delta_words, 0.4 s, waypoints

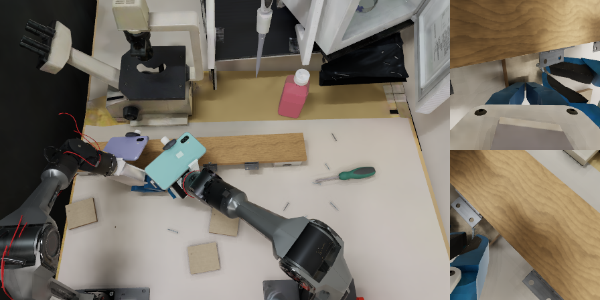R -131 948 284, -35 87 36, 70 -1 71, 9. L -183 949 273, 60 80 4, 80 -60 -4, 2. Camera 973, 1 92 38, 100 -1 0

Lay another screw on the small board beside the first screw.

R right 10 up 13 near 26 tipnear 1 ccw 3 tipright 2 L left 2 down 4 away 1 tipaway 1 tipleft 1 open 1
